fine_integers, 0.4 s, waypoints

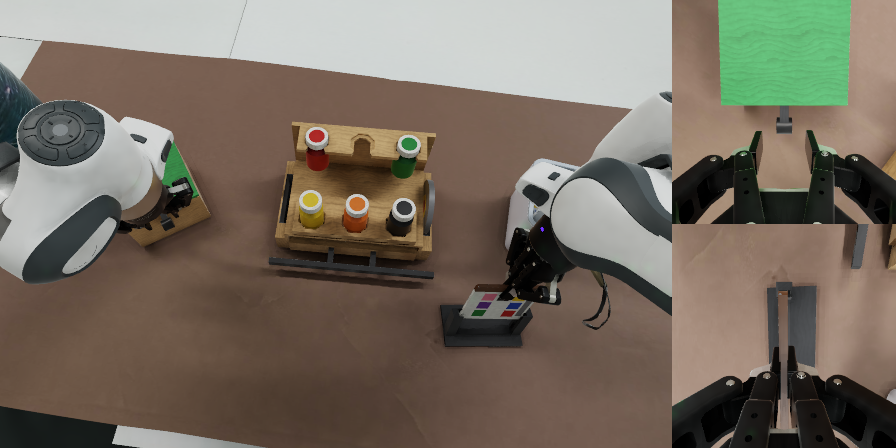R 403 -225 135, -28 19 -94, 96 12 -26, 7. L 457 345 128, 20 15 -97, 59 -81 0, 44. Camera 181 24 777, 42 4 -91, 13 -99 1
40265,-22494,13478,-18785,-20734,765,679,45666,34505,12782,-28860,-9422,-3686,4413

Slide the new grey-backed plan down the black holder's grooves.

40879,-23588,12807,-18860,-21006,1329,0,45672,34504,12798,-28858,-9421,-3687,4417
